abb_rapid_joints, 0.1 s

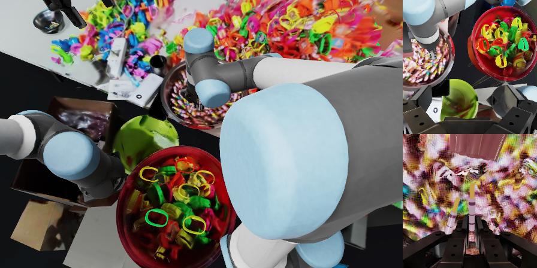R joints -202 -76 118 -132 -90 24, 334 76 72, 0 0 -100, 18 -98 0, 8. L joints -142 -119 100 -67 -119 80, 248 270 450, -17 -45 -88, -99 5 16, 85. Camera -90 -71 766, 41 14 -90, 32 -95 0
T_ROB_R: MoveAbsJ [-202.4,-76.2,118.4,-132.2,-90.0,23.6], vmax, fine, tool0;
T_ROB_R: g_MoveTo 7.7;
T_ROB_L: MoveAbsJ [-141.5,-118.9,99.6,-66.7,-118.6,79.5], vmax, fine, tool0;
T_ROB_L: g_MoveTo 84.9;

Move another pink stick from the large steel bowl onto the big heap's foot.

T_ROB_R: MoveAbsJ [-202.4,-77.3,117.9,-130.6,-90.0,23.6], vmax, fine, tool0;
T_ROB_R: g_MoveTo 0.0;
